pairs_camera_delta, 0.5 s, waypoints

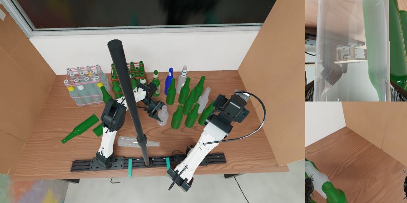R 377 7 712, 61 -38 69, 75 55 -37, 91. L 65 93 960, 69 69 22, 60 -71 37, 65. Camera 1008, -1 -55 -84

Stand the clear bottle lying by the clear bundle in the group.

R: position x=+1 y=+0 z=+0 rotation rx=+0.1 ry=+0.0 rz=-0.3 grip=-1 | L: position x=-2 y=+20 z=+15 rotation rx=-4.6 ry=-0.4 rz=+0.5 grip=-41
